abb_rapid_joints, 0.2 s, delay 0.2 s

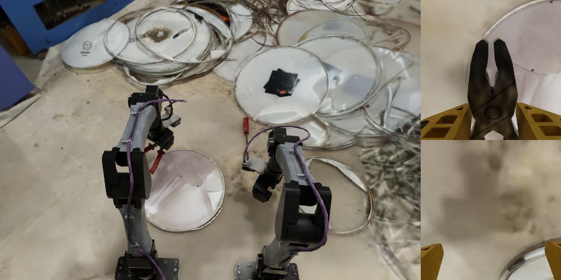R joints -4 95 68 -68 -4 -64, 270 -196 100, -7 8 -99, 86 -49 -10, 93. L joints 0 116 106 -75 4 33, 406 184 148, 8 -6 -99, -53 -85 1, 36. Camera -116 -5 945, 56 1 -83, 3 -100 1
T_ROB_R: MoveAbsJ [-3.7,95.2,68.4,-67.8,-4.0,-63.9], vmax, fine, tool0;
T_ROB_R: g_MoveTo 93.0;
T_ROB_L: MoveAbsJ [0.4,116.0,106.1,-75.5,3.7,32.7], vmax, fine, tool0;
T_ROB_L: g_MoveTo 36.0;

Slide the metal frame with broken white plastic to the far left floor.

T_ROB_R: MoveAbsJ [-13.8,94.4,69.6,-69.1,-2.1,-64.0], vmax, fine, tool0;
T_ROB_L: MoveAbsJ [-9.0,114.9,99.9,-68.3,2.2,16.4], vmax, fine, tool0;
T_ROB_L: g_MoveTo 0.0;
